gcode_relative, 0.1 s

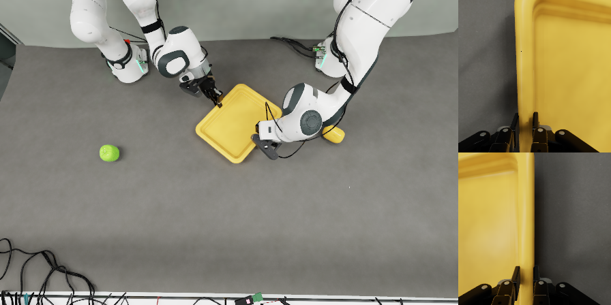R 236 -51 53, 28 32 -91, -59 -69 -42, 19. L 402 136 50, -29 -31 -91, -58 -69 42, 19. Camera 797 37 934, -34 -4 -94, 0 100 -4

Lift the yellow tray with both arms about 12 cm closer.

T1 G91 G1 X-0.1 Y0.0 Z-2.6 A0.0 B0.0 C0.0 S0.3
T2 G91 G1 X-0.2 Y-0.4 Z-2.4 A-0.3 B0.1 C0.0 S0.4
